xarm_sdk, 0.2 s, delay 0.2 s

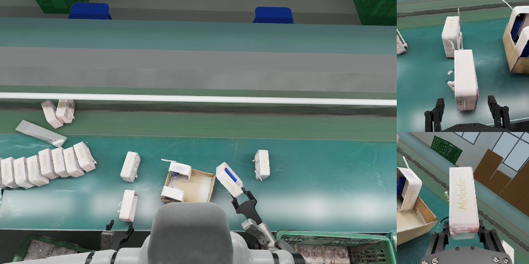R 267 -178 192, 88 47 -4, 42 -75 51, 42. L 157 295 103, 89 -9 -44, -10 -100 0, 71. Camera 22 1 1258, 44 -1 -90, 1 -100 2
right.set_servo_cartesian([266.5, -178.5, 191.8, 94.0, -59.2, 114.6])
right.set_gripper_position(499)
left.set_servo_cartesian([156.6, 294.7, 103.5, -179.7, -63.9, -6.0])
left.set_gripper_position(838)

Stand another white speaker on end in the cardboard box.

right.set_servo_cartesian([304.4, -151.5, 229.6, 78.3, -28.1, 145.3])
right.set_gripper_position(0)
left.set_servo_cartesian([156.5, 294.6, 103.6, -179.7, -63.8, -5.9])
left.set_gripper_position(845)
